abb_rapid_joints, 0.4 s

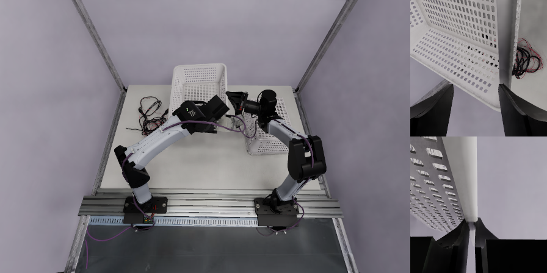R joints 13 98 63 31 -60 -98, 441 -73 287, 30 95 -4, -6 6 100, 8. L joints -56 100 115 -75 -30 48, 298 62 314, 65 -7 -75, -75 8 -66, 49. Camera -174 28 972, 50 0 -87, 1 -100 0
T_ROB_R: MoveAbsJ [12.9,97.9,63.2,30.5,-59.5,-98.0], vmax, fine, tool0;
T_ROB_R: g_MoveTo 8.0;
T_ROB_L: MoveAbsJ [-55.9,100.2,114.9,-75.3,-29.9,48.3], vmax, fine, tool0;
T_ROB_L: g_MoveTo 49.4;

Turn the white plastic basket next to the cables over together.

T_ROB_R: MoveAbsJ [12.2,97.4,63.0,32.3,-60.3,-97.7], vmax, fine, tool0;
T_ROB_R: g_MoveTo 0.0;
T_ROB_L: MoveAbsJ [-49.5,79.0,92.1,-57.6,-23.5,68.3], vmax, fine, tool0;
T_ROB_L: g_MoveTo 50.5;
